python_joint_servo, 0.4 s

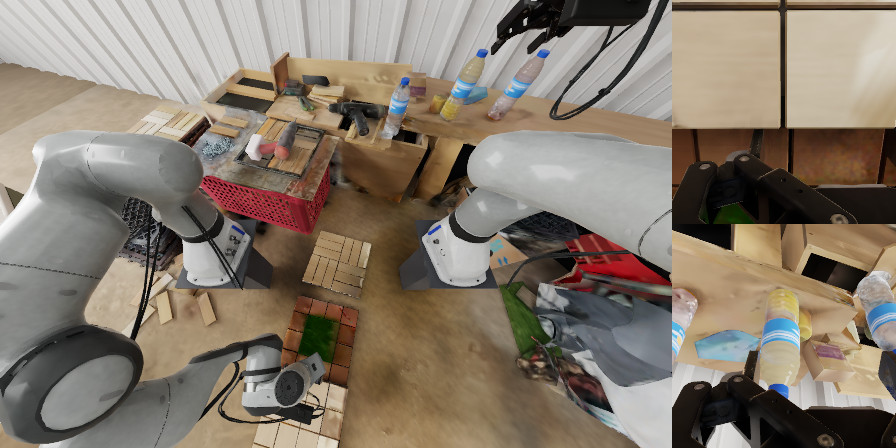R joints -4 -63 -7 -161 -2 126 -7, 348 -438 780, 46 1 -89, -1 100 0, 88. L joints -6 -92 -152 -89 -102 151 -71, -416 125 40, -7 3 -100, 23 97 1, 88. Camera -261 1 987, 48 0 -88, 0 -100 0
right.servo_j([-0.064, -1.095, -0.117, -2.812, -0.038, 2.191, -0.123])
right.gripper.move(0.088)
left.servo_j([-0.099, -1.606, -2.658, -1.561, -1.788, 2.634, -1.237])
left.gripper.move(0.088)

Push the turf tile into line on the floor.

left.servo_j([-0.118, -1.632, -2.646, -1.506, -1.719, 2.637, -1.335])
